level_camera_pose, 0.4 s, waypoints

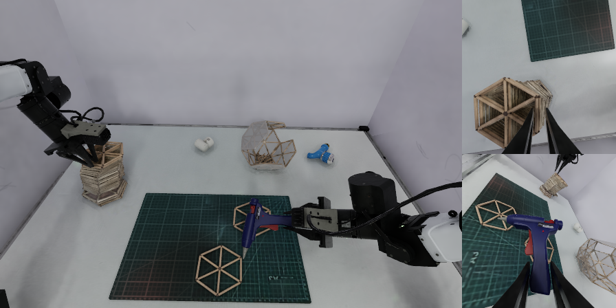R 143 487 329, -83 45 34, 6 -53 85, 30. L -362 444 476, 40 91 -4, -17 3 -99, 18. Camera 589, 1 65 76, 100 -2 0
R536622332417545534506447585030 L410611369540591496483503401018

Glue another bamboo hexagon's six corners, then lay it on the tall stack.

R536622332417545534506447585000 L413601366540592496479505402019
